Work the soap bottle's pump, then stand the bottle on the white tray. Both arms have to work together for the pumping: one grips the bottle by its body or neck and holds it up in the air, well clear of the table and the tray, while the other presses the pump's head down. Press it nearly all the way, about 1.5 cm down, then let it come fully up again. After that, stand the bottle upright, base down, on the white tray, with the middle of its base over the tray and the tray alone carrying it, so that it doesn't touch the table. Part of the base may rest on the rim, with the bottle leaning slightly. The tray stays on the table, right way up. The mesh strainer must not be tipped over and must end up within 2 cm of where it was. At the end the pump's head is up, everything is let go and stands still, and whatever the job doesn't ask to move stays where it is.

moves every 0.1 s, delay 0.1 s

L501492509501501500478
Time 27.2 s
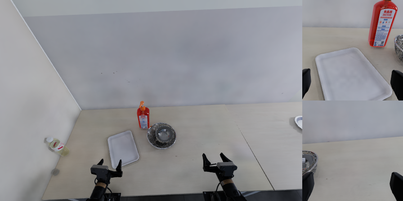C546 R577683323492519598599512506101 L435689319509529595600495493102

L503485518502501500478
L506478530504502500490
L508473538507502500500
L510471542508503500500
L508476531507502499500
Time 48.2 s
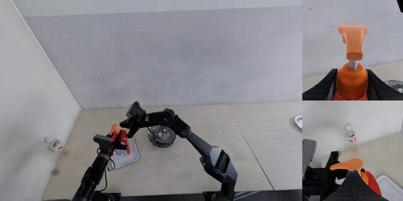C546 R457625335409540512522522595000 L448648341524509597597500476035

R502487502502501503500
R501492501
R500495501
R500498501
hold
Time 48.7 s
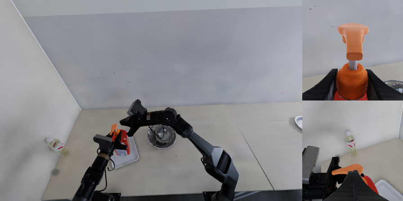C546 R458622336408537513522521595000 L448648341524509597597500476035

hold
hold
L495501509500499500490
L490502518500497500490
L485502528501496500490
L483501535502497500490
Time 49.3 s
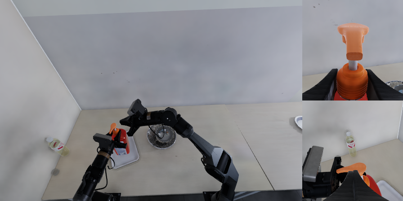C546 R458621336408536514522521595000 L446649345520511597598499480035

L487498529502499500490
L490504525502500500490
L491512525502498500490
L491513521501497500490
L491523514501495500490
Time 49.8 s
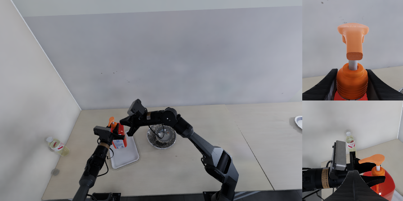C546 R458621336408536514522521595000 L439654358515511598599501484035

L492533508500494499490
L495530505500495500490
L497529502500496500490
L500523500502497500490
L501519498503497499490
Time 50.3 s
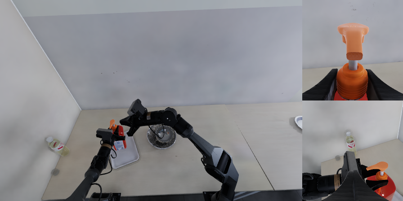C546 R458621336408536514522521595000 L437668361509514599600501491035

L501512498502498499490
L501510498
L501509498
L502509498
L502506497
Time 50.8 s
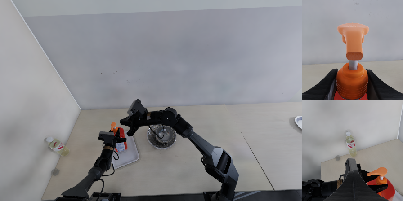C546 R458621336408536514522521595000 L437673361507513599600500493035

L502505497
L502506497
L502505498
L502505497
L502505497
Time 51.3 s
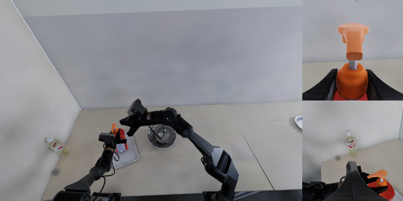C546 R458621336408536514522521595000 L437676361507513599600500493035

L502504497
L502505497
L502504496
L502504496
L502504496
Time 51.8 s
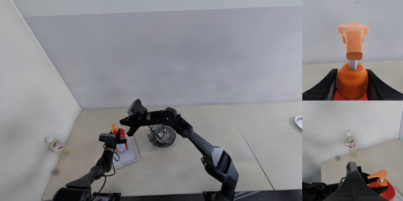C546 R458621336408536514522521595000 L437676361507511599600500493035

L502504496
L502504497499500500518
L502504497499500500518
L501504498499500500514
L500510498496500501500
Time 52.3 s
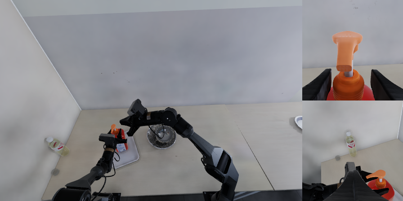C546 R458621336408536514522521595000 L438674361507506600600500493051

L499513498495500501500
L500512498495500501500
L500511499495500501500
L500509499496500501500
L500506499
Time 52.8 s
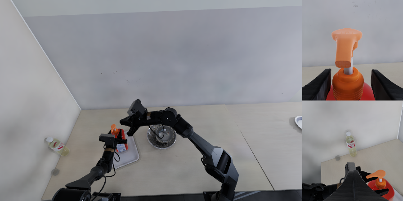C546 R458621336408536514522521595000 L438676361507509599600500493051

L500503499
hold
hold
hold
L499498486500500500513
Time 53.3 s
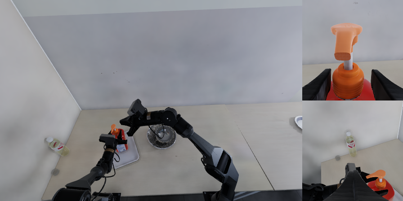C546 R458621336408536514522521595000 L438676360507510599600501493051

L497497473500500500513
L497496472500500499507
L497496474
L498496476
L498496478
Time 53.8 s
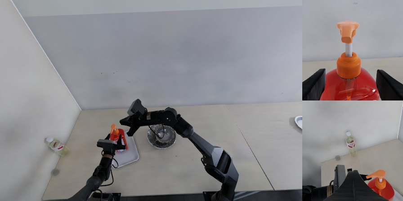C546 R458621336408536514522521595000 L437675350507510599600500493065

L498497482
L499497485
L499497488
L499497490
L499497491
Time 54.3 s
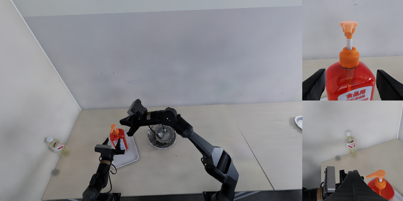C546 R458621336408536514522521595000 L436674344507510599600500493065

L499498491
L499498491
L499498493
L499498496
L499498499
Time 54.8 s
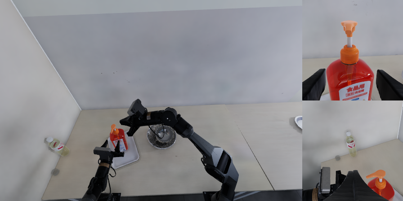C546 R458621336408536514522521595000 L436674341507511599600500493065

hold
L500498500
L500497499
L500498500
hold
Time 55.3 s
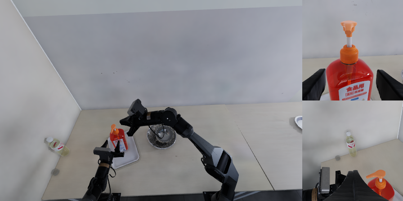C546 R458621336408536514522521595000 L436674340508510599600500492065

hold
hold
hold
hold
hold
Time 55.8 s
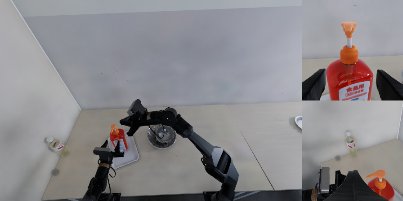C546 R458621336408536514522521595000 L436674340508510599600500492065

hold
hold
hold
hold
hold
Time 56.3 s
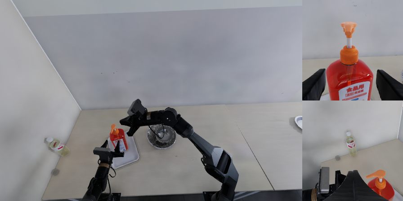C546 R458621336408536514522521595000 L436674340508510599600500492065

hold
hold
hold
hold
hold
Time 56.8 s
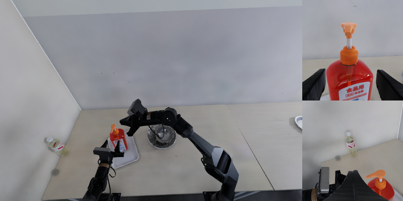C546 R458621336408536514522521595000 L436673340508510599600500492065

done
